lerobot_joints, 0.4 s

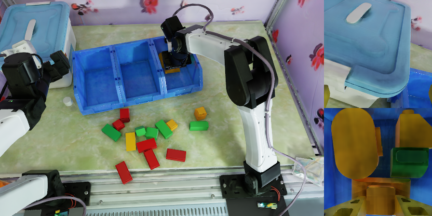R joints 26 127 100 -40 5 14, 472 -86 42, 39 11 -92, 20 -98 -3, 24. L joints -2 63 34 9 -14 -19, 368 334 198, 92 22 -33, 30 -93 22, 93. Camera -106 -15 707, 50 -2 -87, -5 -100 0
{"right_j1.pos": 26.5, "right_j2.pos": 126.7, "right_j3.pos": 99.9, "right_j4.pos": -39.5, "right_j5.pos": 4.8, "right_j6.pos": 14.4, "right_grip.pos": 26, "left_j1.pos": -1.8, "left_j2.pos": 62.7, "left_j3.pos": 33.8, "left_j4.pos": 9.4, "left_j5.pos": -14.3, "left_j6.pos": -19.0, "left_grip.pos": 100}

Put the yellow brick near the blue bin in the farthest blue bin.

{"right_j1.pos": 26.5, "right_j2.pos": 126.8, "right_j3.pos": 99.9, "right_j4.pos": -41.7, "right_j5.pos": 4.8, "right_j6.pos": 13.7, "right_grip.pos": 0, "left_j1.pos": -1.8, "left_j2.pos": 62.7, "left_j3.pos": 33.8, "left_j4.pos": 9.4, "left_j5.pos": -14.3, "left_j6.pos": -19.0, "left_grip.pos": 100}
